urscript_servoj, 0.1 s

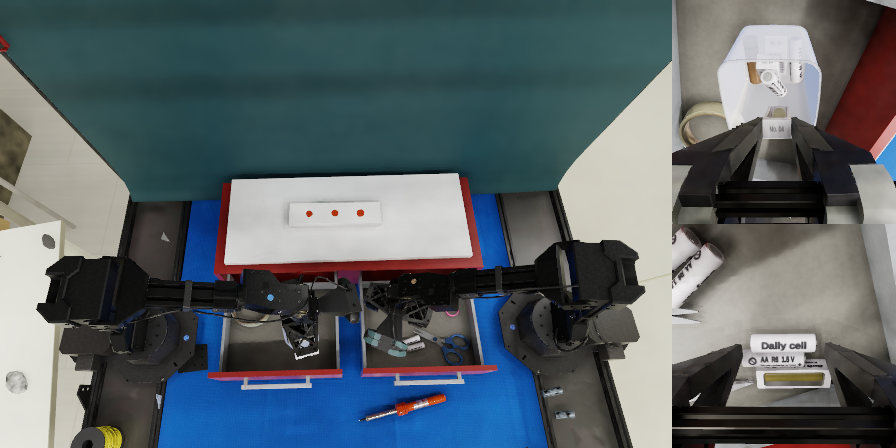R joints -8 13 26 2 51 -76, 47 -110 33, -2 1 -100, 39 92 0, 61. L joints 1 7 14 -2 75 -12, 1 114 128, -2 10 -100, -97 -25 0, 19. Camera -158 30 1012, 41 0 -91, -2 -100 0
servoj([-0.1398, 0.2218, 0.4488, 0.0356, 0.8887, -1.3291]) # right
rq_move(7) # right
servoj([0.0242, 0.1163, 0.2456, -0.0308, 1.3070, -0.2070]) # left
rq_move(179) # left

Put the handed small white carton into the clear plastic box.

servoj([-0.1393, 0.2358, 0.4567, 0.0361, 0.8620, -1.3312]) # right
rq_move(6) # right
servoj([0.0230, 0.1257, 0.2609, -0.0329, 1.2787, -0.2024]) # left
rq_move(233) # left
